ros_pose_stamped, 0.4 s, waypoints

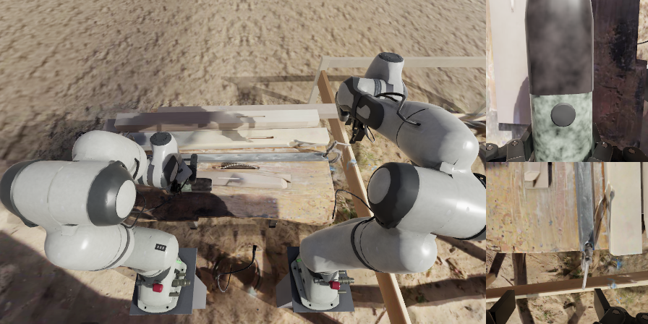R 444 -444 292, 0 0 -100, 100 -5 0, 88. L 326 255 82, 0 0 -100, -100 2 0, 62. Camera -194 -1 1109, 53 -2 -85, -2 -100 1
right_pose: {position: {x: 0.4444, y: -0.4436, z: 0.2920}, orientation: {x: -0.726, y: -0.688, z: 0.001, w: 0.002}}
right_gripper: {position: 0.0878}
left_pose: {position: {x: 0.3261, y: 0.2547, z: 0.0819}, orientation: {x: -0.702, y: 0.713, z: 0.002, w: 0.000}}
left_gripper: {position: 0.0619}

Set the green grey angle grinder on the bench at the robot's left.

right_pose: {position: {x: 0.4444, y: -0.4434, z: 0.2921}, orientation: {x: -0.726, y: -0.688, z: 0.001, w: 0.002}}
right_gripper: {position: 0.0881}
left_pose: {position: {x: 0.3282, y: 0.2724, z: 0.0348}, orientation: {x: -0.696, y: 0.718, z: 0.000, w: 0.003}}
left_gripper: {position: 0.0218}
